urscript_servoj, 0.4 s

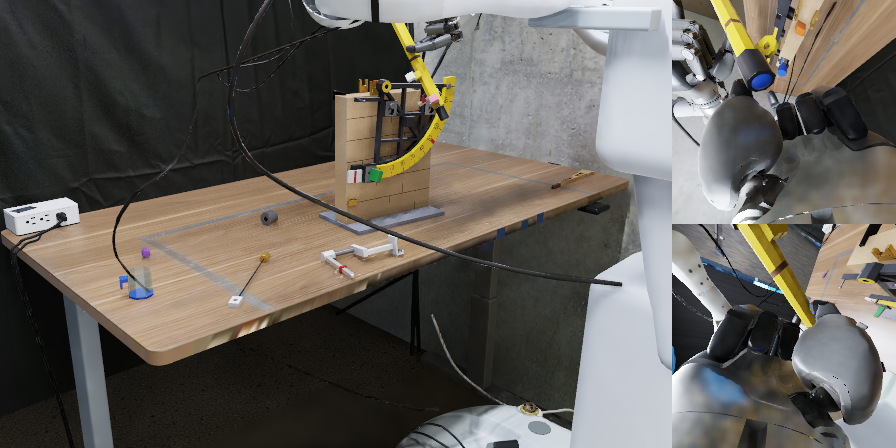R joints -5 -50 -34 -132 -102 55 -36, 396 83 394, 71 66 -25, 65 -75 -13, 18, tips -78 -149 221, -77 -178 223, -38 -138 130, -17 -140 127, 0 -149 119. L joints -20 53 49 -99 -25 -7 -63, 474 46 493, -35 -24 -90, 74 -66 -12, 28, tips -56 151 219, -55 188 220, -22 149 125, -2 151 121, 15 158 110. Camera -520 1135 496, 69 -64 -32, -68 -73 0
servoj([-0.0837, -0.8779, -0.6008, -2.3093, -1.7789, 0.9643, -0.6341]) # right
rq_move(205) # right
set_thumb([-0.078, -0.149, 0.221]) # right
set_index([-0.077, -0.178, 0.223]) # right
set_middle([-0.038, -0.138, 0.130]) # right
set_ring([-0.017, -0.140, 0.127]) # right
set_little([0.000, -0.149, 0.119]) # right
servoj([-0.3483, 0.9196, 0.8560, -1.7292, -0.4370, -0.1169, -1.1029]) # left
rq_move(180) # left
set_thumb([-0.056, 0.151, 0.219]) # left
set_index([-0.055, 0.188, 0.220]) # left
set_middle([-0.022, 0.149, 0.125]) # left
set_ring([-0.002, 0.151, 0.121]) # left
set_little([0.015, 0.158, 0.110]) # left

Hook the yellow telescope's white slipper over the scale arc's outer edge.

servoj([-0.0811, -0.8756, -0.6032, -2.3103, -1.7771, 0.9627, -0.6364]) # right
rq_move(255) # right
set_index([-0.076, -0.177, 0.223]) # right
servoj([-0.3114, 0.9596, 0.9116, -1.5251, -0.6118, -0.2784, -1.1451]) # left
rq_move(162) # left
set_thumb([-0.056, 0.150, 0.219]) # left
set_index([-0.056, 0.191, 0.220]) # left
